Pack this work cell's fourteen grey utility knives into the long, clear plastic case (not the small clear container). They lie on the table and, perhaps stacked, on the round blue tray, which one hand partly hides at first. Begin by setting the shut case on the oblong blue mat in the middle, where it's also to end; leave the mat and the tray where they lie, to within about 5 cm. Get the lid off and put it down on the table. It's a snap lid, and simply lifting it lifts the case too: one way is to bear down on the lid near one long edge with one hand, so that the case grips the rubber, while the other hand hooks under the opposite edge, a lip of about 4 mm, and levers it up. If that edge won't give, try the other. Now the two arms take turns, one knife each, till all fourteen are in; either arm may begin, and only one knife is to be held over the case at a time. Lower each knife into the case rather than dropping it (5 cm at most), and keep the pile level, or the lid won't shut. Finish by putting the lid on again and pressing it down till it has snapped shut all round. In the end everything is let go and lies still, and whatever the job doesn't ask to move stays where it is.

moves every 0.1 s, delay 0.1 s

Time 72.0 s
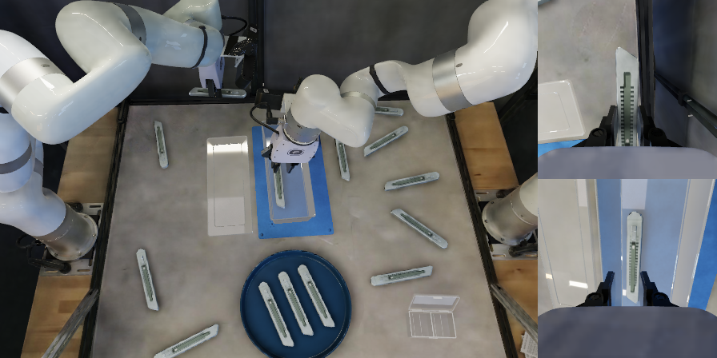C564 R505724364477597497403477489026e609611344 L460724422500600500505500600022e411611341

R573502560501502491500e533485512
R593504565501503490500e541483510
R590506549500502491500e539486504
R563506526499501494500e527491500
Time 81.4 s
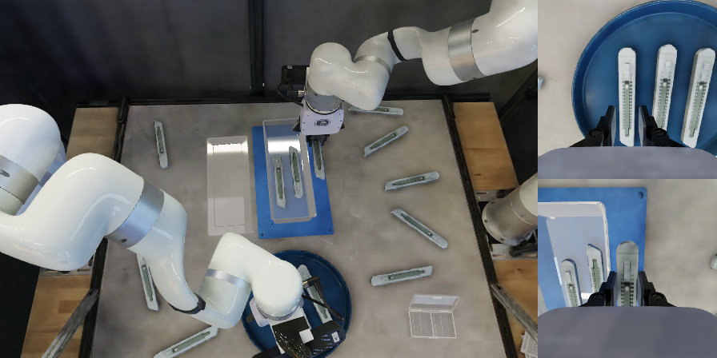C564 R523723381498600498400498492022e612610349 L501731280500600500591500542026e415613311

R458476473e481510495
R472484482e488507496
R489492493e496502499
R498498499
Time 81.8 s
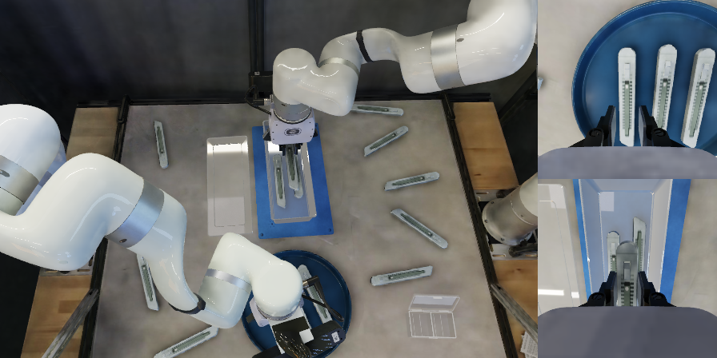C564 R509715372499600499400499490022e605614347 L501731280500600500591500542026e415613311

hold
hold
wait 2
R500505500
R500511500
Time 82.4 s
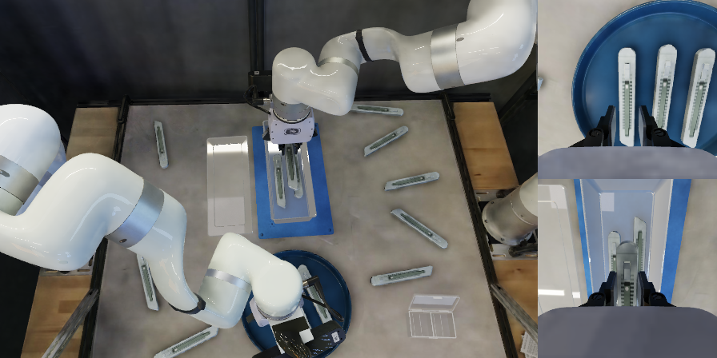C564 R508715372499600499400499490022e605614347 L501731280500600500591500542026e415613311

R501514500
R501514500
R501514500
R501514499
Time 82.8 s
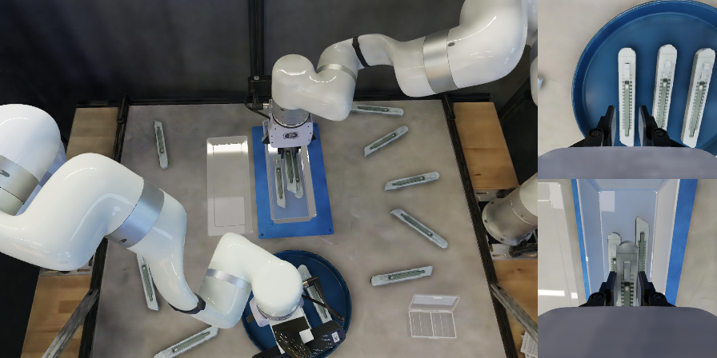C564 R508721372499600499400499490022e603615348 L501731280500600500591500542026e415613311

R501514499
R501514500
R501514500
R501514500
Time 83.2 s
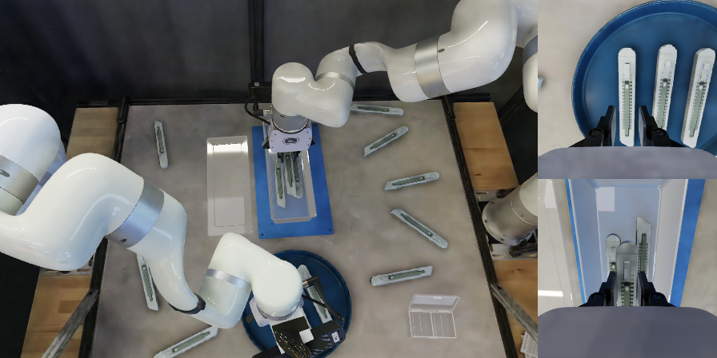C564 R508726372499600499400499490022e602617348 L501731280500600500591500542026e415613311

R501514500
R502514500
R502514500
R501514500
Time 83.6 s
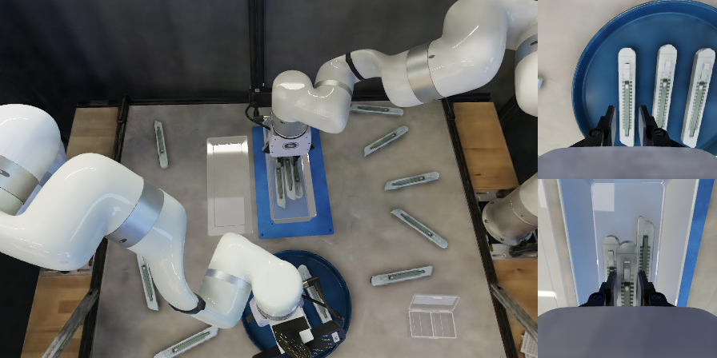C564 R508731372499600499400499490022e600618348 L501731280500600500591500542026e415613311

R501514500 L500505500500500500511
R501514500 L500510500500500500511
R501514500 L499513501500500500509
R501514500 L498513501
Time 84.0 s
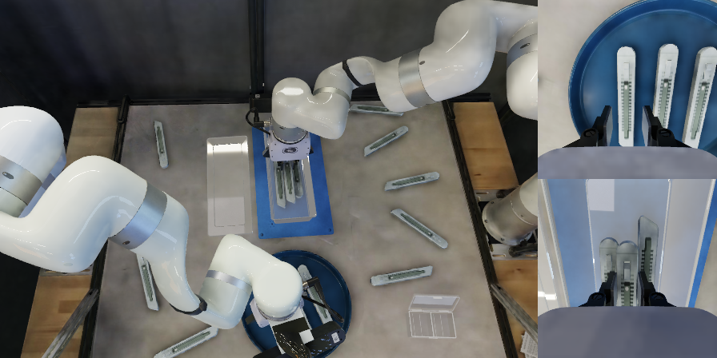C564 R508736372499600499400499490022e598620349 L501733280500600500591500542035e416614311

R501508500500501499514 L498513501
R501503500500501499505 L499513500
L499513500
L499512500
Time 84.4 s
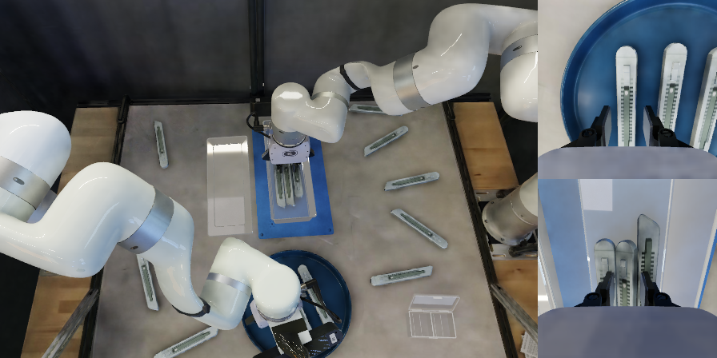C564 R508739372500600499400500491028e596621349 L501738280500600500591500542037e418615310

R501494500 L499507500500500500463
R501489500 L499503501500500500463
R499486500 L500500500500500500474
R499487500 L500500500500500500479
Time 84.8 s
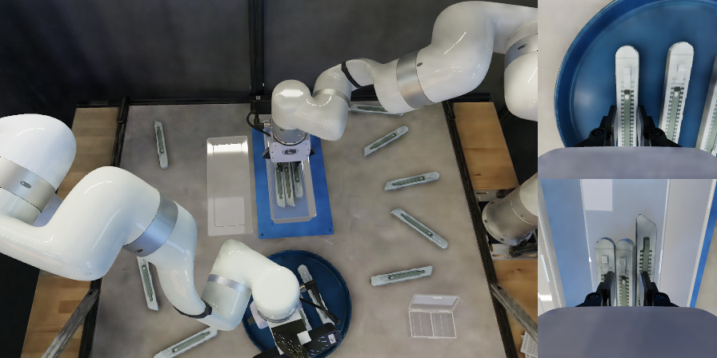C564 R509736372500600499400500491027e597620349 L500741280500600500591500542022e419616310

R499486500 L500500500500500500479
R499486500 L500500500500500500479
R499486501 L500495500
R499486501 L500489500
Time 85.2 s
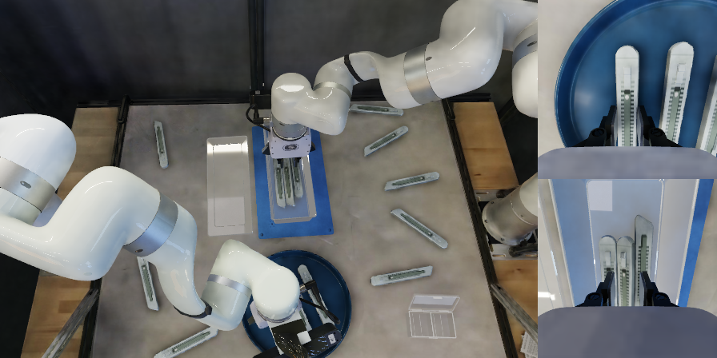C564 R509731372500600499400500491027e599618348 L500741280500600500591500542022e419616310

R499486500 L501486500
R499486500 L501486500
R500486500 L501486500
R499486500 L501485499
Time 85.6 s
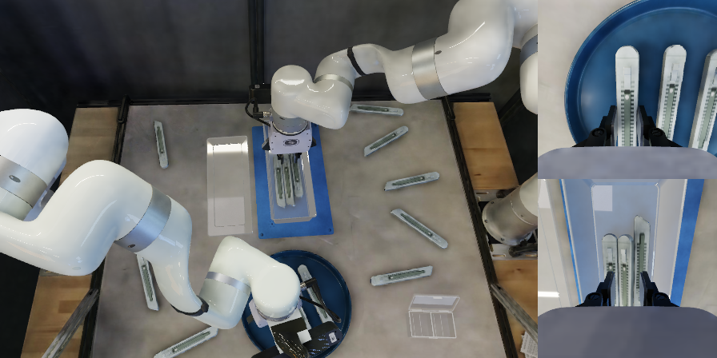C564 R509725372500600499400500491027e602617348 L500735281500600500591500542022e416614311

R499487500 L501485499
R499487500 L501485500
R499486500 L501486500
R499486500 L502486499
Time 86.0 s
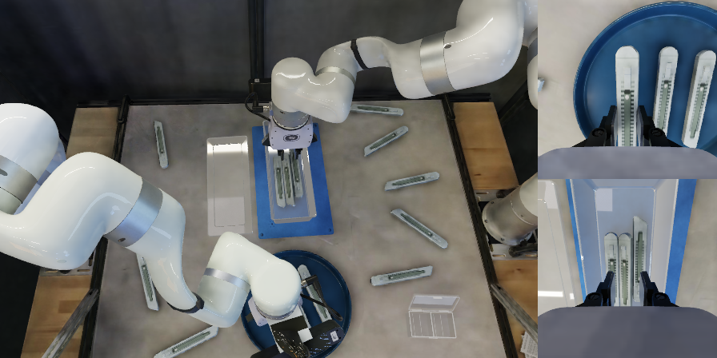C564 R509720372500600499400500491027e603615347 L500730281500600500591500542022e414612312

R499491500 L502491499
R499497500 L501496499
hold
hold
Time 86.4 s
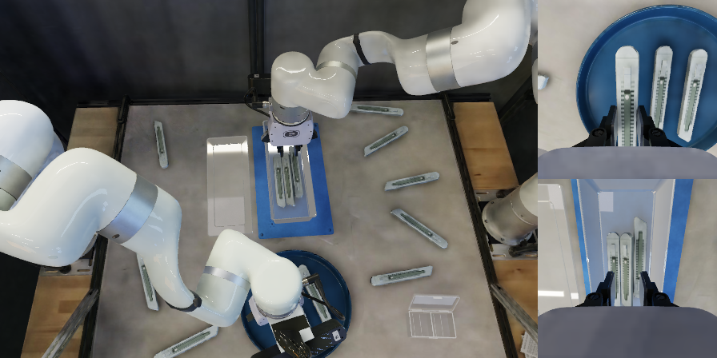C564 R508718372500600499400500491027e604615347 L500728280500600500591500542022e413612312

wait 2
R502501503500502500500e501499500
R507503510500507500500e503499502
R514506521500513500500e505497505
R521509531500520500500e507497507
R529512538501526499500e509496508
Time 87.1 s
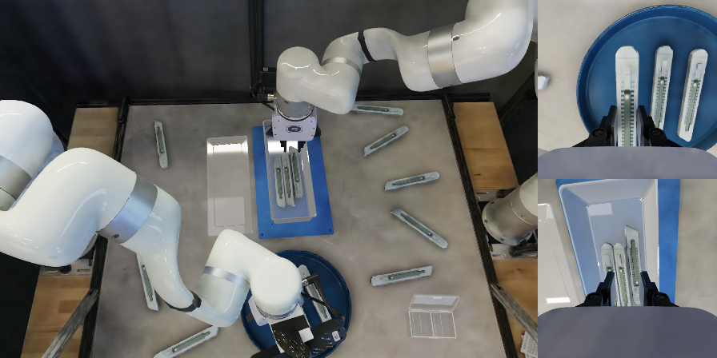C564 R512719377499600499400499506027e606614349 L500727280500600500591500542022e413612312

R536514542500530499500e511495509
R542516544500533500500e513495509
R548517546500536499500e514494509
R553517542500537499500e515494509
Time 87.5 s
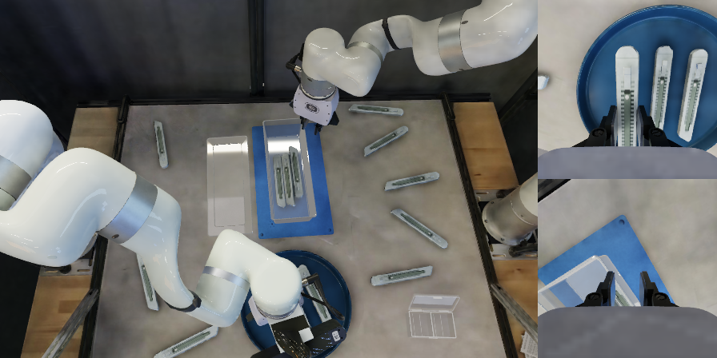C564 R528726397499600500418499557027e611612353 L500727280500600500591500542022e413612312

R555517540500538500500e516494508
R557517535499538499500e516495507
R558516531499537499500e515495507
R554514526500534500500e515495505
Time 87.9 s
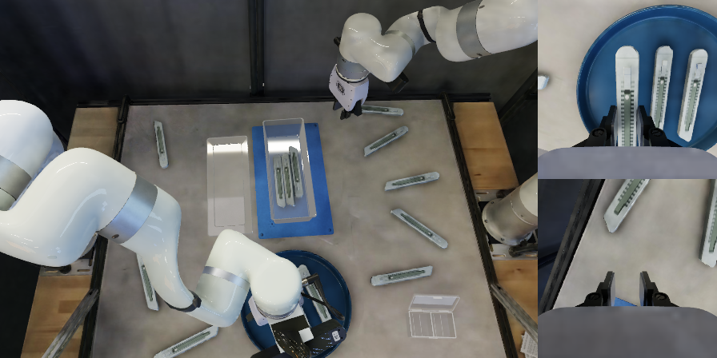C564 R547731411499600500455499590027e616610356 L500727280500600500591500542022e413612312

R551513519500531500500e514496503
R545512514499527500500e512496503
R537509510499523500500e510497502
R528507506500517499500e507498501
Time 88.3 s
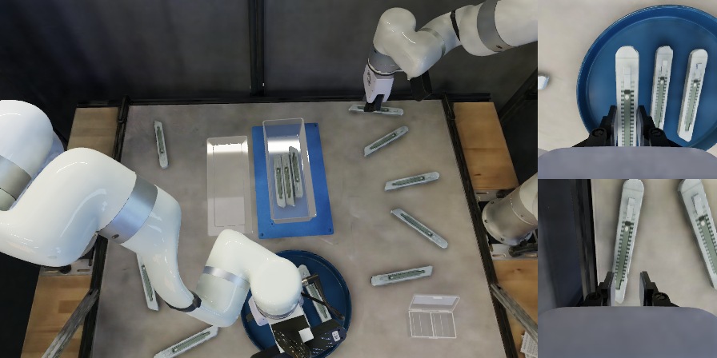C564 R566736420499600501499499600027e622608357 L500727280500600500591500542022e413612312

R516504502500509499500e504499500
R506502501e502500500
hold
hold
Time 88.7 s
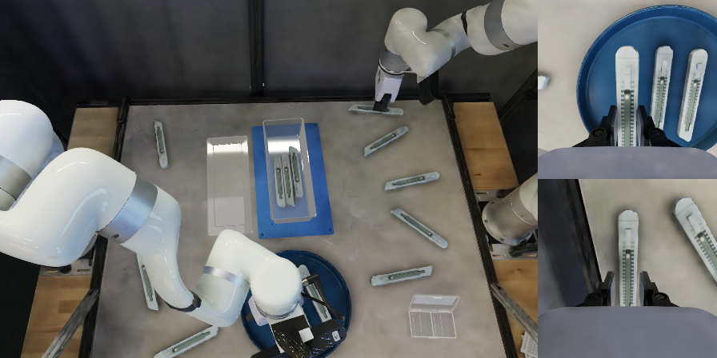C564 R572737421500600500511500599027e623608357 L500727280500600500591500542022e413612312

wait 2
L502500504e501501501
L507499514500502500490e503501504
L513497529500503500490e504501508
L517496543500504500490e505501512
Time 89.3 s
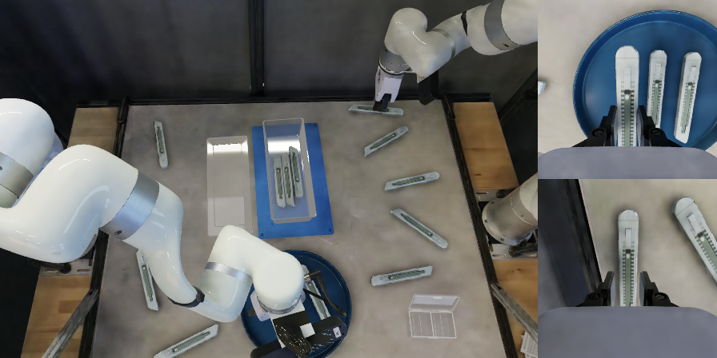C564 R572737421500600500511500599027e623608357 L502727284500600500592500539022e413612313

L520495555500505500490e506501515
L520494565500505500490e506502518
L519492573500506500490e506501520
L515492578500506500490e505501522
